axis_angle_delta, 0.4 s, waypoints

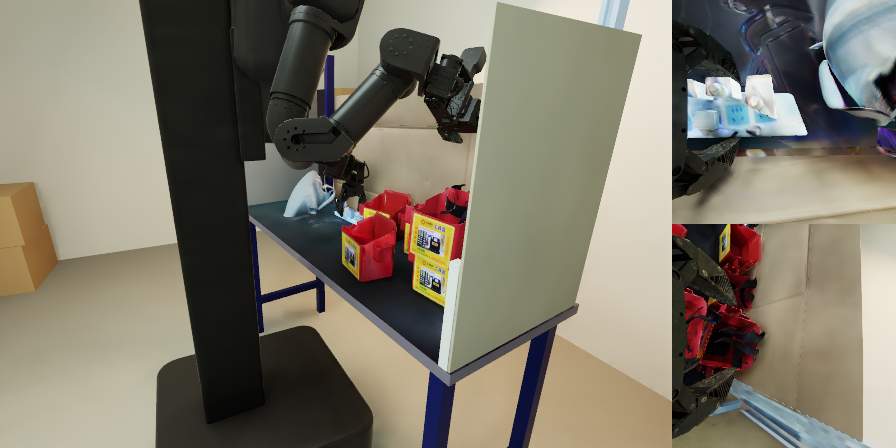R 381 -319 385, 78 25 -57, 31 -95 0, 95. L 377 377 6, 2 19 -98, 99 10 4, 83. Camera -312 -961 489, 40 86 -32, 91 -42 0

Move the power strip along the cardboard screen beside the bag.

left position: 0.1 0.1 -0.1; rotation: 0.67 0.26 -0.69 1.0; gripper: 6.8
